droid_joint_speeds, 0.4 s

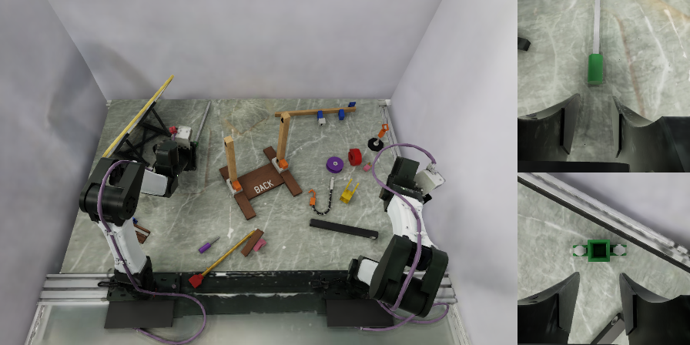R joints -22 68 36 -21 27 31, 234 -466 87, 33 -62 -71, -88 -47 0, 50. L joints -11 109 41 43 1 0, 452 218 35, 89 -18 -42, -20 -98 1, 39. Camera -180 -11 963, 51 -2 -86, -1 -100 1

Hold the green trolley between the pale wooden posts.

[-0.08, 0.11, -0.03, 0.19, -0.06, -0.08, 0.42, 0.00, 0.12, 0.11, 0.01, -0.01, 0.00, 0.53]
